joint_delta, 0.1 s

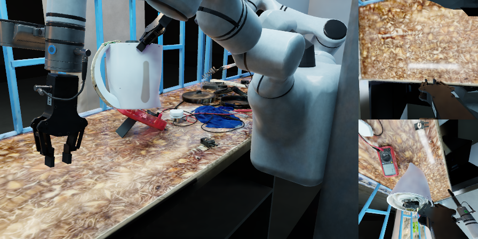R joints 116 86 -99 -63 -98 -86 26, 321 219 290, 29 64 -71, -87 49 9, 5. L joints -8 -21 83 80 79 105 -175, 210 529 143, 0 19 -98, 0 -98 -19, 27. Camera -244 780 372, 59 -74 -32, -78 -62 0

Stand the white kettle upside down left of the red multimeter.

R519531488529487522464495 L500500500500500500500499
